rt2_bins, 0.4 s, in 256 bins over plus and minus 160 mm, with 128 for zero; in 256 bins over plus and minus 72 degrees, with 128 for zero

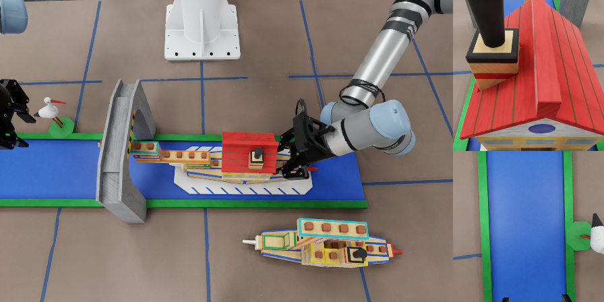R 510 -395 216, -1 1 -100, -100 7 1, 57. L 551 175 73, -6 -63 -78, -100 8 0, 58. Camera 845 -9 791, -42 7 -91, 8 100 5

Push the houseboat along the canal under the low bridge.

0 128 128 128 128 128 128 88 123 59 128 128 128 128 86
